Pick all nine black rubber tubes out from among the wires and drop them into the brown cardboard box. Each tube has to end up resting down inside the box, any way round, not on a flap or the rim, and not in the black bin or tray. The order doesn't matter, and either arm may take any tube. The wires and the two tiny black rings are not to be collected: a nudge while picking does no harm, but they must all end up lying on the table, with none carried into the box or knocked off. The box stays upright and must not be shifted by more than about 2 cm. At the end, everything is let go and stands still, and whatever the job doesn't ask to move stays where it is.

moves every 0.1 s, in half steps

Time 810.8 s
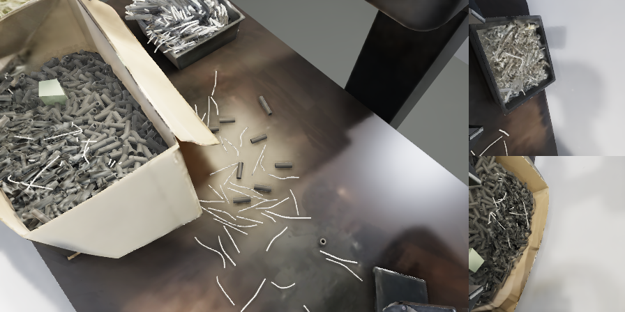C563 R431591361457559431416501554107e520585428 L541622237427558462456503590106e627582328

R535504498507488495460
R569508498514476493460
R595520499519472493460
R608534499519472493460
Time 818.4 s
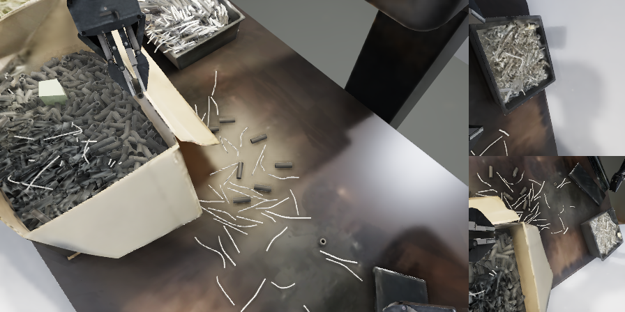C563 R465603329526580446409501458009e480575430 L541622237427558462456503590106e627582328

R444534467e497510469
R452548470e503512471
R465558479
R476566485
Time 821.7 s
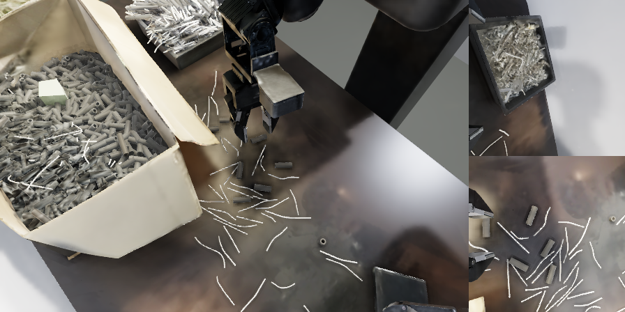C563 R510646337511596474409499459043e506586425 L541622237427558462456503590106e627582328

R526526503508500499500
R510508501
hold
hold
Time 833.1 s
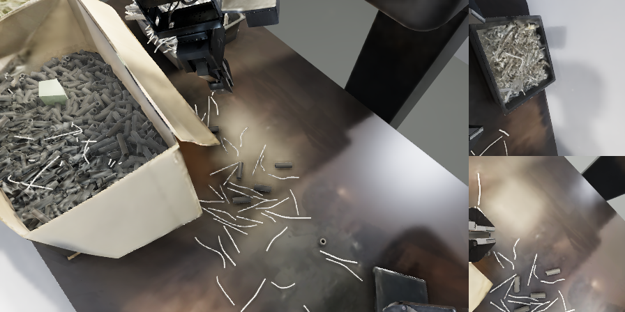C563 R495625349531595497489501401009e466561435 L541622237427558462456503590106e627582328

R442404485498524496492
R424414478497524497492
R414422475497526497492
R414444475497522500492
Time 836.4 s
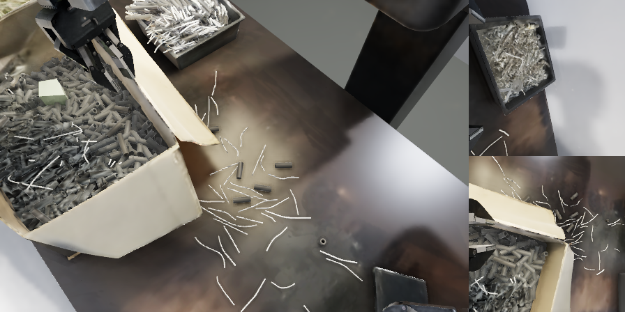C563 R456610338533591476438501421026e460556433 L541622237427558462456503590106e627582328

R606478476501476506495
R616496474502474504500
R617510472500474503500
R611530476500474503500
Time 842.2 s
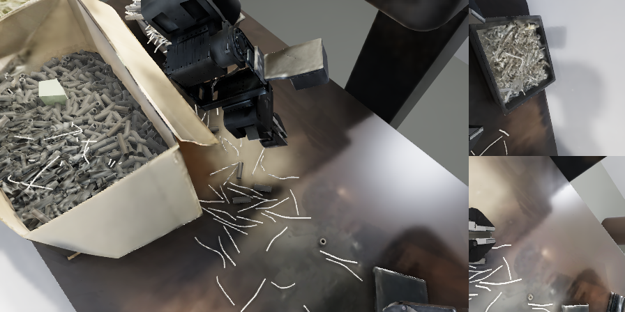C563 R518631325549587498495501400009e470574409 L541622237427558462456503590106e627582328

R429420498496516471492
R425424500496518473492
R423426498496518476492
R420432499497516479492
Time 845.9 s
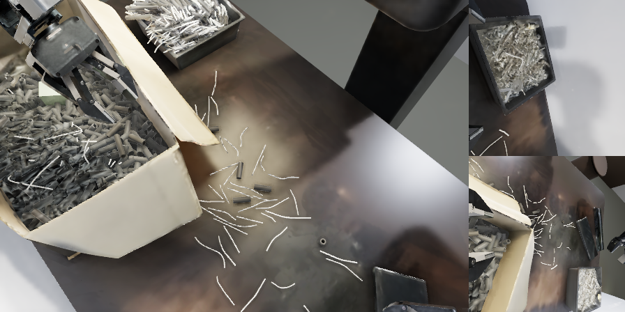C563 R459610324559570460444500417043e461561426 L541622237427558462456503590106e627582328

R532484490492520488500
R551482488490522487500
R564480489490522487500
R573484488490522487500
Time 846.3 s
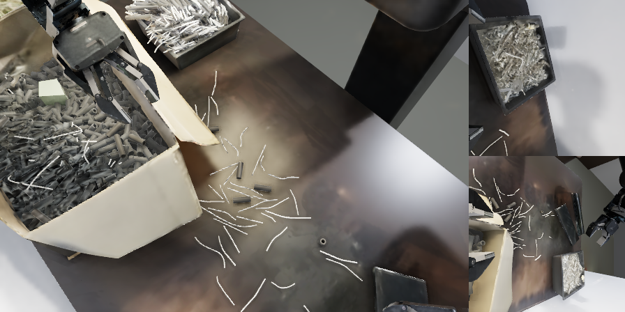C563 R469605321557561445431499427043e466562432 L541622237427558462456503590106e627582328

R573488488491522489500
R574496486492522491500
R577500486494522492500
R577508486495524493500
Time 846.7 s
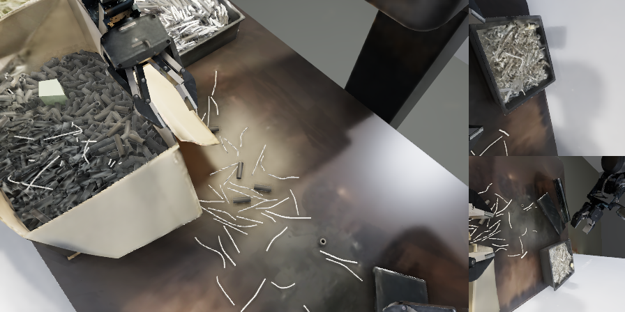C563 R480604318551556434421499439043e472565437 L541622237427558462456503590106e627582328

R577514486495524493500e561536517
R574524486498522496500e565538510
R572530485500522497500
R570538485501522498500
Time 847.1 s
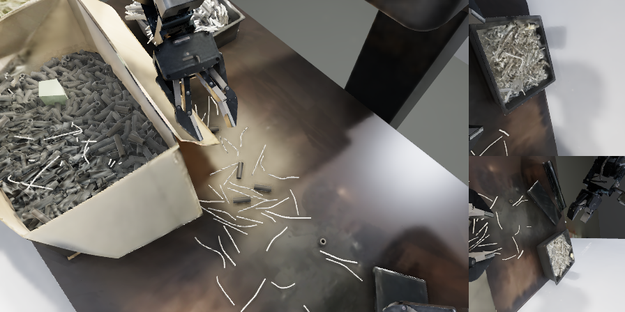C563 R494610315536555425410499456043e484573439 L541622237427558462456503590106e627582328

R566544487504522498500
R560550488508524499500
R554554488512524502500
R550556490514522502500
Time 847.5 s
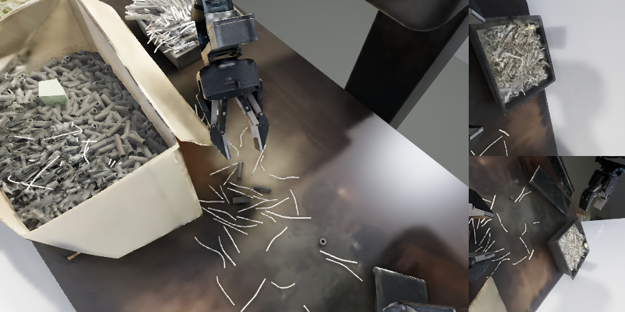C563 R504621313521561424404499472043e496579437 L541622237427558462456503590106e627582328

R545560490517522501500
R536564491520524501500
R532566490522524502500
R526564491523524501500
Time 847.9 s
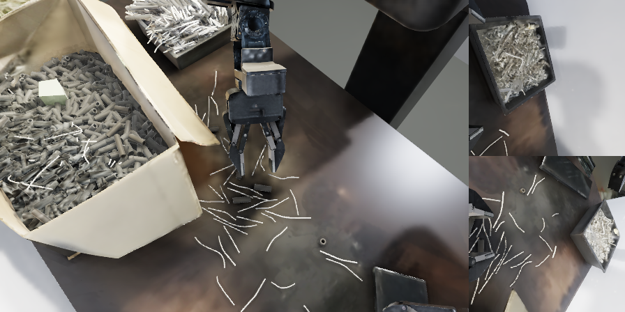C563 R509635312507573432401499489043e507585429 L541622237427558462456503590106e627582328

R523562491527522499500
R516552493528524497500
R509542489527524499500
R506530490528524497500
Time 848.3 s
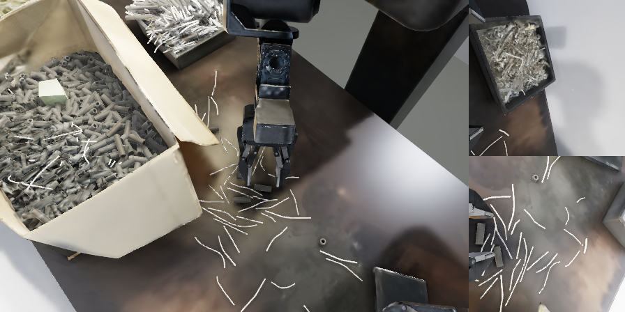C563 R512645313498584446400500504043e517589418 L541622237427558462456503590106e627582328

R503522490531524497500
R502506486515516497500
R500496484501506498500
R495498496
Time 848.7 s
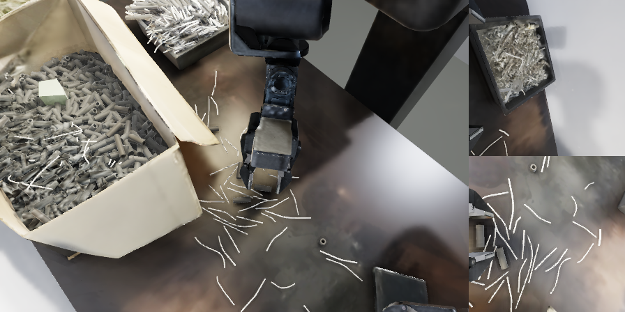C563 R512648312494591458401501515043e524589407 L541622237427558462456503590106e627582328

hold
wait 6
R500512500
R500524500
R502528504
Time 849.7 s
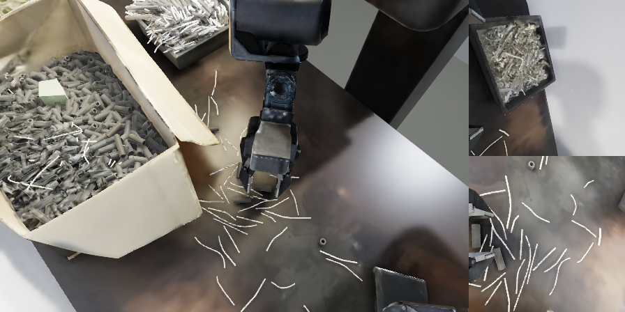C563 R512650311494590457401500515043e524589407 L541622237427558462456503590106e627582328

R501526506
R501518506
R501512506e482502503
R500506503502500501460e480502502
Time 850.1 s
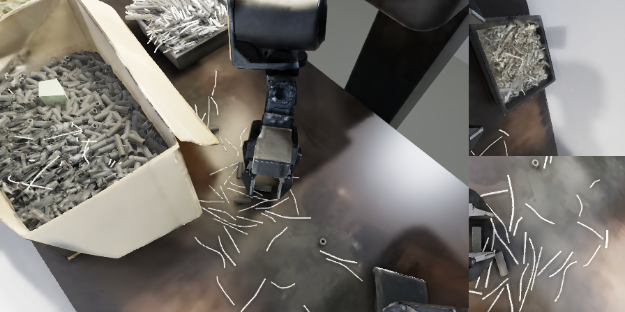C563 R513653311494591458401501516037e523589408 L541622237427558462456503590106e627582328

R492502501502500501460
R497500500500498500469
R499502502500498500470
R499502502500500500470
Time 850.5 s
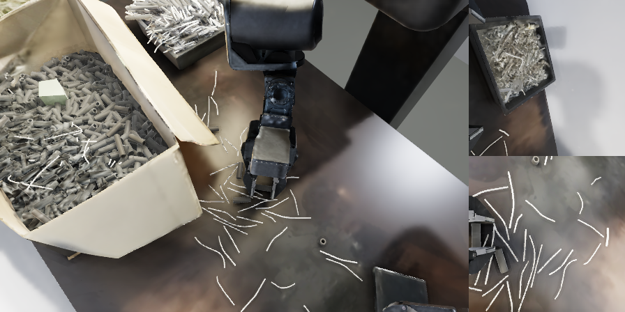C563 R512653311494591458401500515030e522590408 L541622237427558462456503590106e627582328

R500500500500500500470
R500486500
R500472500
R500452497
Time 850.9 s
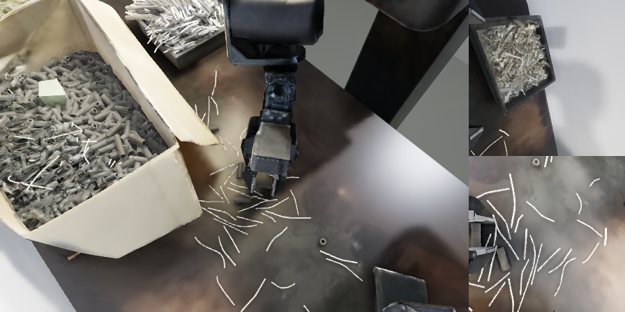C563 R512650312494591459401500515030e522590407 L541622237427558462456503590106e627582328

R501442496
R501462493
R499484494
hold
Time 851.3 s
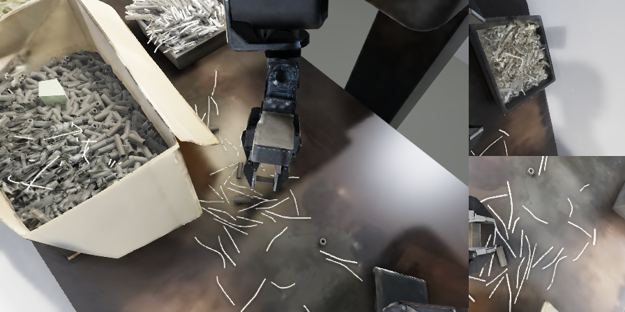C563 R512644312494591458401500515030e521590406 L541622237427558462456503590106e627582328

hold
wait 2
R489466501494488501490
R477432502489476501490
R453406503486474504490
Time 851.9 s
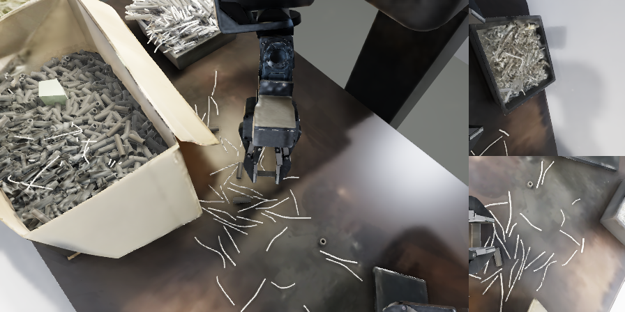C563 R512637312500588453400503505030e512589409 L541622237427558462456503590106e627582328

R437398507489476507490
R414380509488474505490e298446498
R394358511485472506490e299428504
R407390508488482508490e346436504
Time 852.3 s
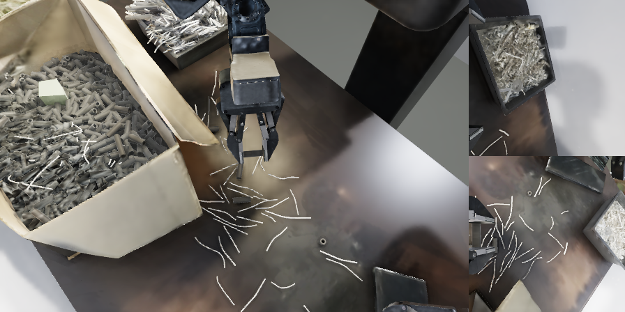C563 R506623313509585449401505491030e489584409 L541622237427558462456503590106e627582328

R398408506489490509490e375432513
R404420509491490505490
R405438507493494505490
R413458508495498503490
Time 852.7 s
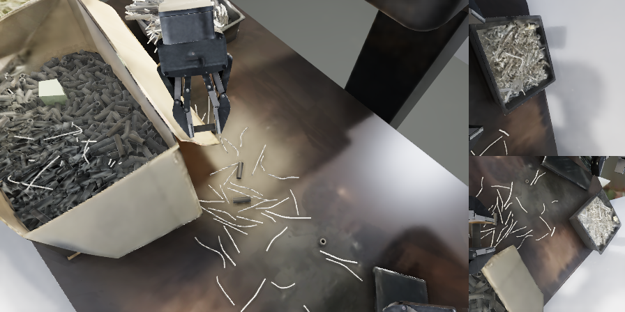C563 R487606315511582444402502483031e466570414 L541622237427558462456503590106e627582328

R421470510496498502490e433422543
R445482509e447434532
R441500511501502506490
R434508510499504502490
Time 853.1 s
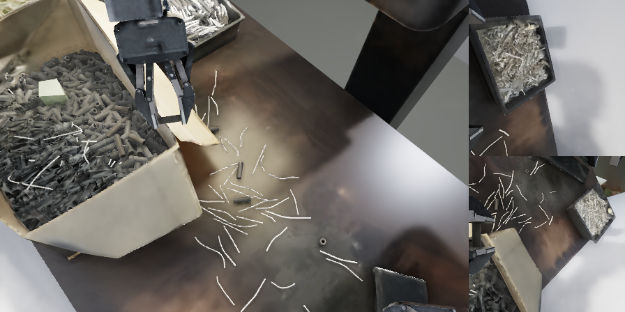C563 R478603316511581442402501482031e458560420 L541622237427558462456503590106e627582328

R420510514
R449508512
R454522511502506501490
R447536510500508500490
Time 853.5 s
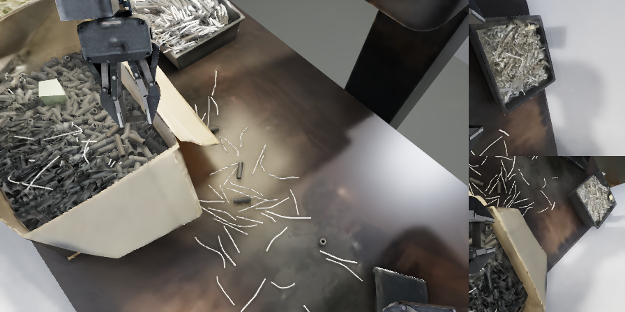C563 R464605317509580441401500485031e456554426 L541622237427558462456503590106e627582328

R436546517503510500490
R462534515503506500490
R467540511503508500490
R461552509501510498490
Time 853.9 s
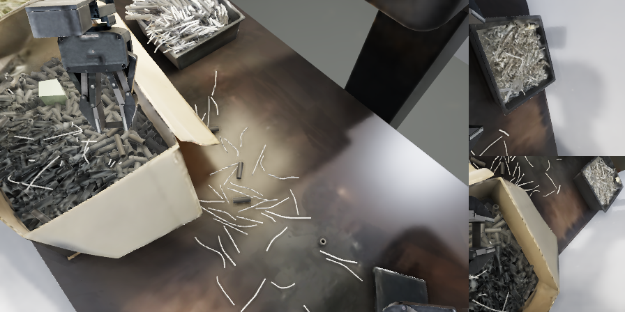C563 R455613319505581441400500491031e457553429 L541622237427558462456503590106e627582328

R461556512503512500490
R471552513504516498490
R478548508504520498490
R489532504501512498514
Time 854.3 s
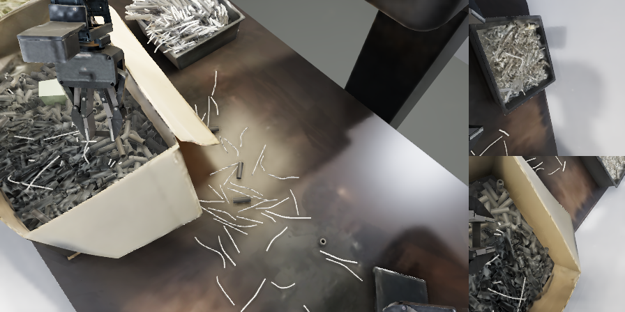C563 R448622321498582442400499502031e458556429 L541622237427558462456503590106e627582328

R502518501501502498514
R502492501501500498513
R504474501
R507434504
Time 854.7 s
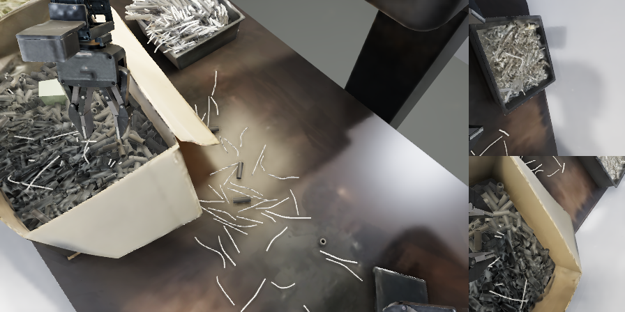C563 R450619321500582443400501503044e458556429 L541622237427558462456503590106e627582328

R515412513
R505438507
R496478502e505504504
Re507510501
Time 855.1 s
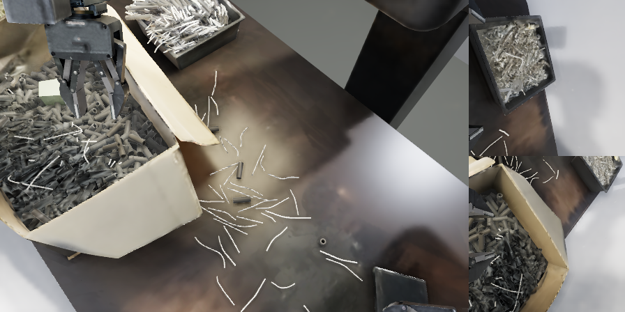C563 R451609323498582443400500503044e457554430 L541622237427558462456503590106e627582328

R503502500
hold
hold
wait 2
R533486489504498501500
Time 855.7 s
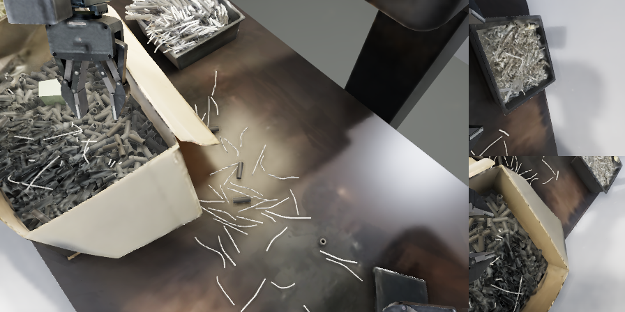C563 R452610323498583444400500503044e458556428 L541622237427558462456503590106e627582328

R566472477510496501500
R598462457508494499500
R605466449507494501500
R615488447507492498500e514534402
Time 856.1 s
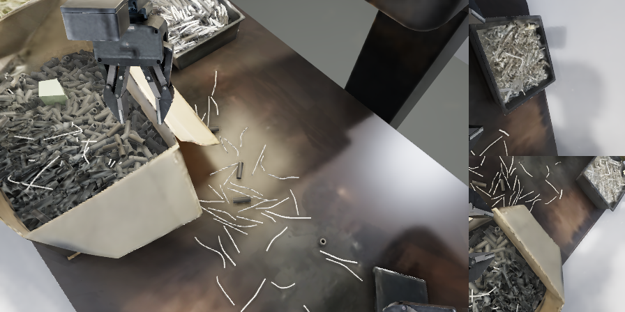C563 R471605317500587451400500500044e462566411 L541622237427558462456503590106e627582328

R615504447507494498500e497506419
R604532459513494500500
R603548461513492500500
R595568467511494499500
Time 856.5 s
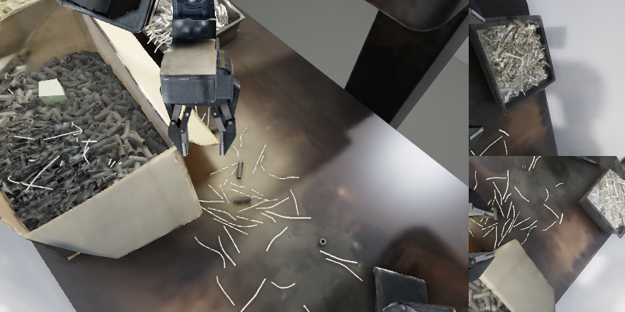C563 R491612309501591458400499497044e465569397 L541622237427558462456503590106e627582328

R587582471511494499500e523514451
R567602483513494497500e516508462
R543610489513492503500
R524608496514494502500
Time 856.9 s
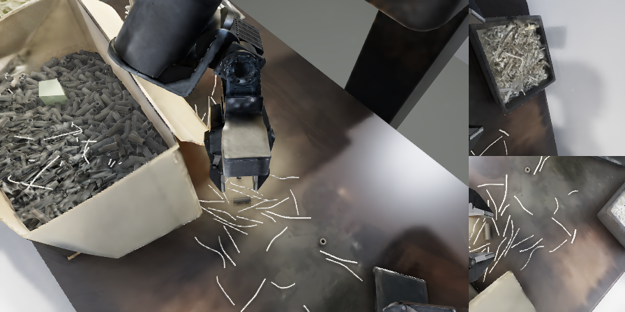C563 R502633305502594465400499493044e470572389 L541622237427558462456503590106e627582328

R518606500514496499500
R502582504513496500500
R499560504513496500500
R494528498506498502500
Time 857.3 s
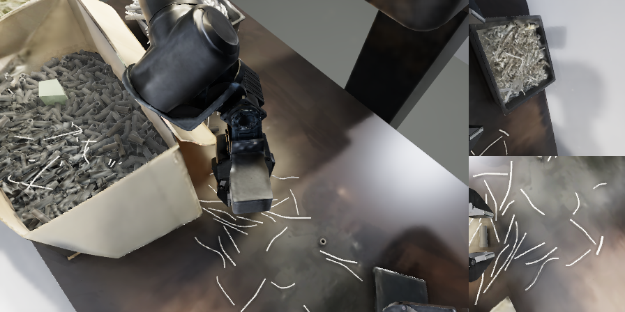C563 R503648306503597474400501490044e473573385 L541622237427558462456503590106e627582328

R497506497e492490488
R500498497e490490494
R493498499
R493500499
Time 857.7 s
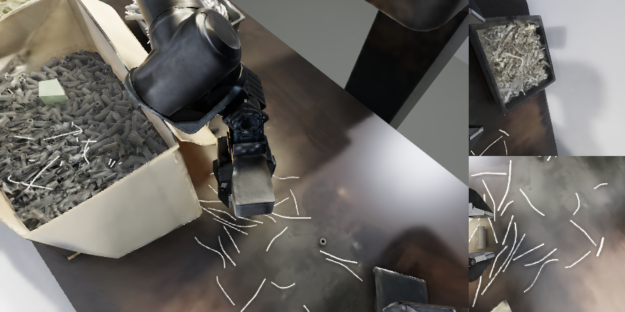C563 R504648305503597474401500490044e472572384 L541622237427558462456503590106e627582328

R494500501
hold
hold
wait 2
R500512500500498500500
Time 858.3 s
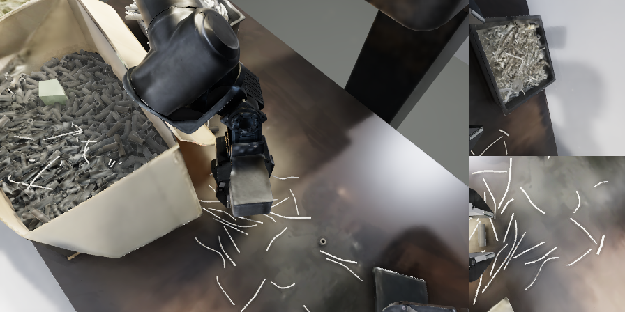C563 R503649305503596474401500490044e471572384 L541622237427558462456503590106e627582328

R501522498500496500500
R502526501
R503520500
R503514500
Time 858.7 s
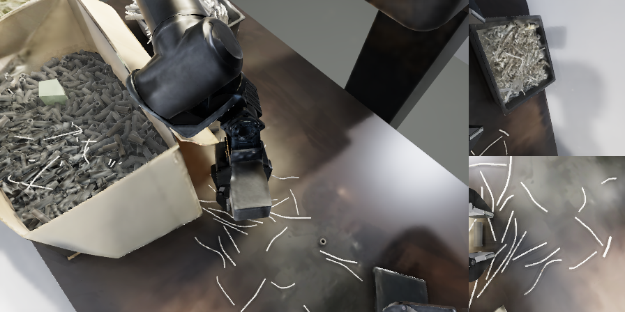C563 R503653305503597474401500489044e472572384 L541622237427558462456503590106e627582328

R504508498
R504504498500500500460
R504502498500500500460
R503500500500500500468
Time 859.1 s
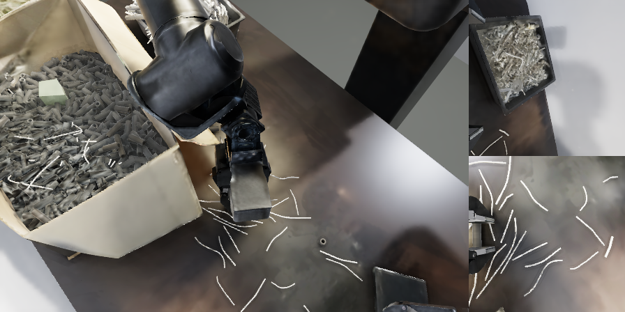C563 R503654305503597474401500489030e472572384 L541622237427558462456503590106e627582328

R504500498500500500470
R504500498501498498470
R503500500501498498470
R500486500
